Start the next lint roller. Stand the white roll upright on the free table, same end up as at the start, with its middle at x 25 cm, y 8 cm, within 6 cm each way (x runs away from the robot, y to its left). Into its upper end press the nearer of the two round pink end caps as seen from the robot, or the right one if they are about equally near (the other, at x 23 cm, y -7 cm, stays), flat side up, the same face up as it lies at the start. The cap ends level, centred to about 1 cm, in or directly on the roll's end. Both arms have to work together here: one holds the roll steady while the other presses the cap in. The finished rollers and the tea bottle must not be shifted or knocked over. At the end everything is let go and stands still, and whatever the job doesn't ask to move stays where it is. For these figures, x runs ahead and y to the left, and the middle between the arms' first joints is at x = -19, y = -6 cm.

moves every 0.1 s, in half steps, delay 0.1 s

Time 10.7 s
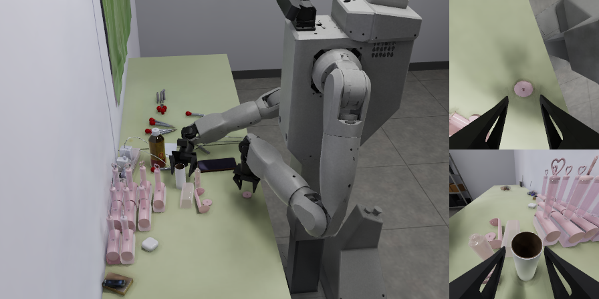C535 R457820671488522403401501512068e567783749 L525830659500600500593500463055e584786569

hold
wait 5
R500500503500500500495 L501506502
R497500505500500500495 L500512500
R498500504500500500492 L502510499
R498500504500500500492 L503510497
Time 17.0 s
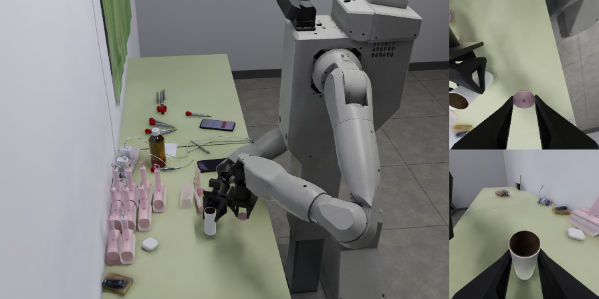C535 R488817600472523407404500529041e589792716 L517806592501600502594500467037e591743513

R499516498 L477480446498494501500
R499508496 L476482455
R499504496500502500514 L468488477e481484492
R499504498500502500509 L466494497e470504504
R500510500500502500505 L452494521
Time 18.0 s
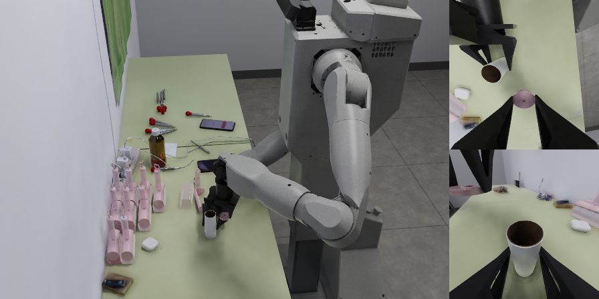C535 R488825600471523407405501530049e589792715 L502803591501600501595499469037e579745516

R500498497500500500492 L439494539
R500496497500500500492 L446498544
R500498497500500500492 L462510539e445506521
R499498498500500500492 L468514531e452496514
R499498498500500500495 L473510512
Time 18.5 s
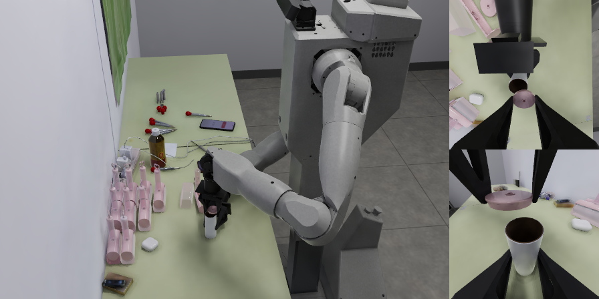C535 R488826600471523407405501530042e589792715 L492805600501600501595499468037e567750523

R499500498500500500495 L473508502
R499500498500500500506 L490512503
L497512503e485486494
L500508500e486484493
L496498495
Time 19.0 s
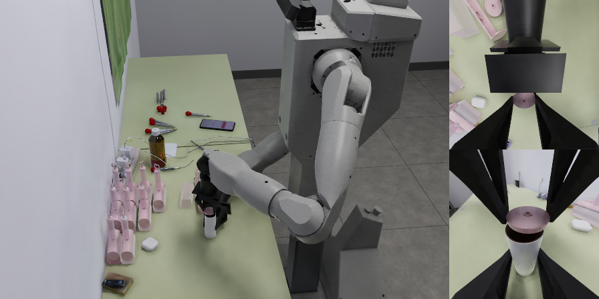C535 R488826599471524407404501530042e589792715 L489808602500600501595500469037e564750523

L489490493
L496498498
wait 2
L503504500
L504506502
L506508501
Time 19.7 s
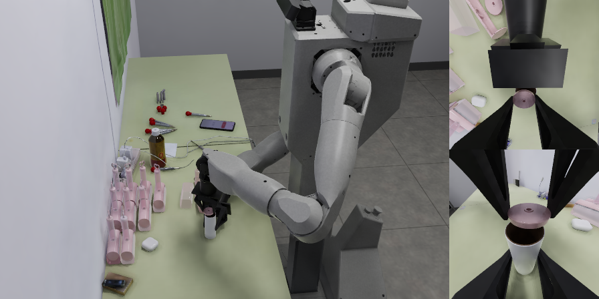C535 R488826600471524407405501530042e589792715 L488808601500600501595501469037e563748522

L507510502e493490495
L504510502e492486494
L504508499
L499504498
L499508498
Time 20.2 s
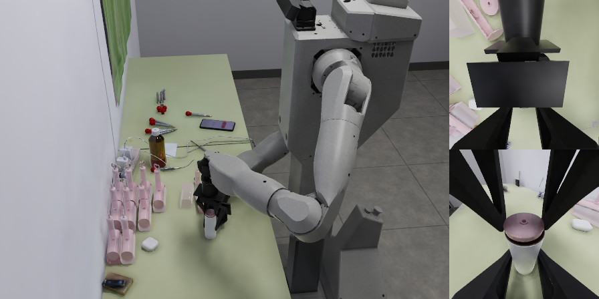C535 R488826599471524407404500530042e589792715 L489810602500600501595501469037e562747522

L499510498
L499510498e492492496
L499510498e490490498
L500500500
L500500500
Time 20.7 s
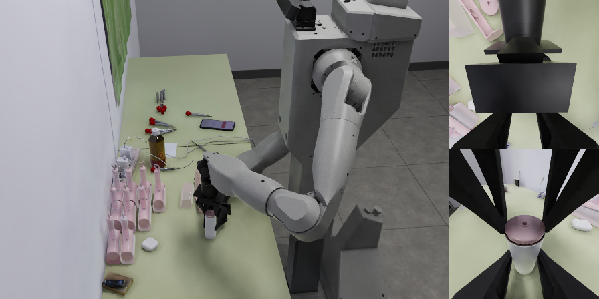C535 R488826599471524407405500530042e589792714 L489811602500600501595500469037e561746521

hold
hold
L500500500500500500514
L500500500500500500509
L502494499500502500505
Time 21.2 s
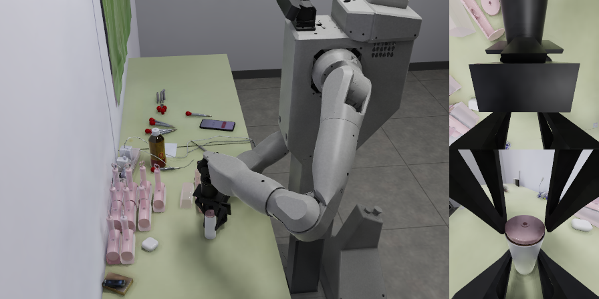C535 R488826599471524407405500530042e589792714 L489811602500600501595501469044e561745521

L502488499
L499488498
L498486501
L500484503e486484493
L498484501e486480493
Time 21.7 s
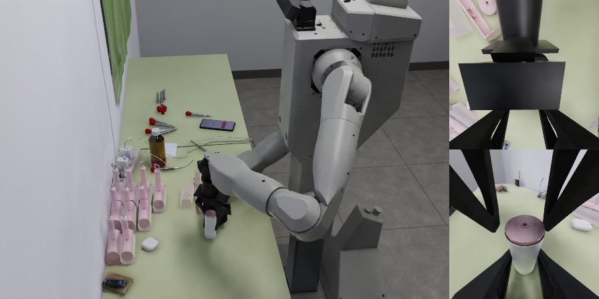C535 R488826599471524407405501530042e589792714 L490810602501600501595500469047e561745521

L493484498500500500495
L493488498500498500495
L498498501502498499492
L500504503502500499492
L500508503500500500492
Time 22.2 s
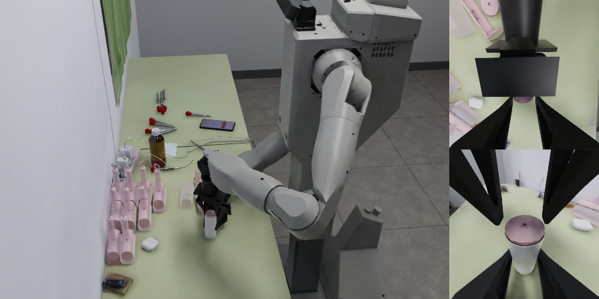C535 R488826599471524407404501530041e589792714 L490808602501600501595500469037e560743520

L498510501500500500492
L498508501500500500492
L498508501500500500492e493494498
L500508503503502500492e493494498
L501508502502500499493
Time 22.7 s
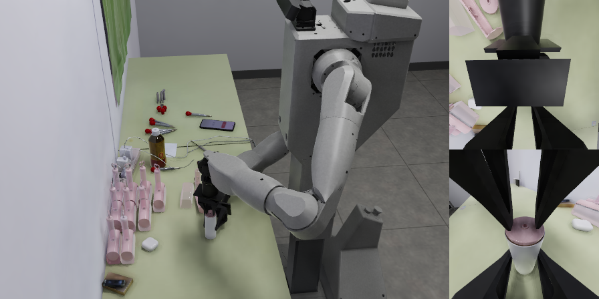C535 R488826599471524407404501530041e589792714 L489810602500600501595500469022e560743520

L497508500
L500510500
L502512499
L502514499
L502516499
L502518499
L500500500
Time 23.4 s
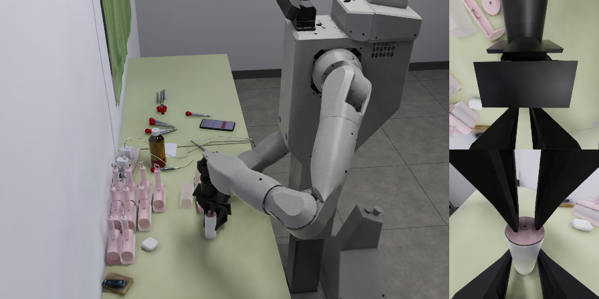C535 R488826599471524407404501530041e589792714 L489810602500600501595501469017e559742520

hold
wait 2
R501500502500500500527 L500496500
R500500500500500500527 L500490500
R500500500500500500518 L499470496
L499454493
